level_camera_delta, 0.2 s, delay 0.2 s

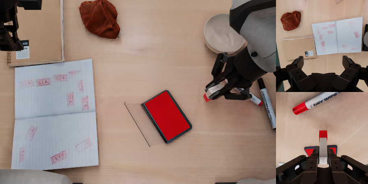R 191 862 294, -52 82 -24, 42 0 -91, 14. L -225 617 342, 0 100 1, -1 1 -100, 85. Camera 940, 0 95 32, 100 0 0

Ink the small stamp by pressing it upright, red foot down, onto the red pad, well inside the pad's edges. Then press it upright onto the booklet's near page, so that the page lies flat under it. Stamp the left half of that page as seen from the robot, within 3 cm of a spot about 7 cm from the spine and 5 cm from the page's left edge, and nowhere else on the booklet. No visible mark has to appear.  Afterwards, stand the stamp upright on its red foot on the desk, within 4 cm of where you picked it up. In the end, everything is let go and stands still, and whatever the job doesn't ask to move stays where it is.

R498520502500499500486
